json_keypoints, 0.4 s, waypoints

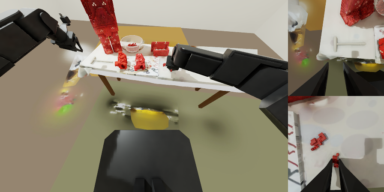R 656 -164 13, 36 -6 -93, -19 -98 -1, 15. L 690 409 124, 42 -5 -91, -12 -99 0, 35. Base. Camera 219 27 397, 50 -1 -87, 0 -100 1
{"right": {"points": [612.4, -156.8, 125.1, 659.0, -147.2, 13.5, 652.1, -181.7, 13.2]}, "left": {"points": [639.8, 415.3, 232.4, 686.8, 382.0, 123.6, 693.6, 436.8, 123.7]}, "base": [0.0, 0.0, 0.000]}

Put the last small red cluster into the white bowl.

{"right": {"points": [603.5, -152.5, 132.1, 648.8, -145.2, 20.1, 642.9, -176.4, 20.2]}, "left": {"points": [640.2, 415.1, 232.0, 686.8, 381.6, 123.0, 693.6, 436.9, 123.2]}}
